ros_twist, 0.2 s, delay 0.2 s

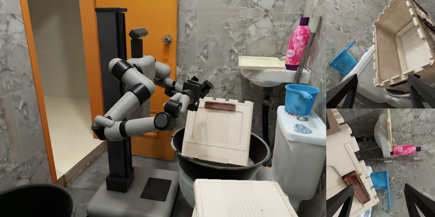R 370 -237 887, 36 93 -9, 15 4 99, 67. L 375 340 735, 30 -95 14, -63 -30 -72, 66. Base. Camera 448 -1255 1189, -21 92 -34, 98 22 0

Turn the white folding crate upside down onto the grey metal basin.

right_twist: {linear: {x: 0.052, y: -0.013, z: -0.017}, angular: {x: 0.14, y: -0.10, z: 0.13}}
right_gripper: {position: 0.067}
left_twist: {linear: {x: 0.036, y: -0.004, z: -0.034}, angular: {x: -0.16, y: -0.06, z: -0.04}}
left_gripper: {position: 0.066}
cmd_vel: {linear: {x: 0.000, y: 0.000}, angular: {z: 0.00}}
